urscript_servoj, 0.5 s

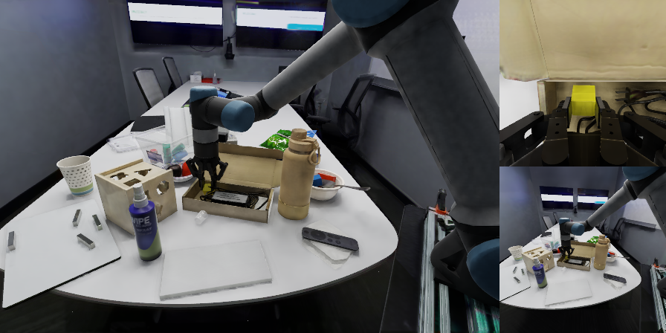R joints -185 -52 90 -129 -90 62, 681 76 49, 0 0 -100, -92 -39 0, 27. Camera 187 565 446, 51 -75 -43, -82 -57 3
servoj([-3.2265, -0.9012, 1.5715, -2.2442, -1.5707, 1.0875])
rq_move(173)

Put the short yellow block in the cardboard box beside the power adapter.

servoj([-3.2247, -0.8994, 1.5745, -2.2470, -1.5698, 1.0888])
rq_move(132)
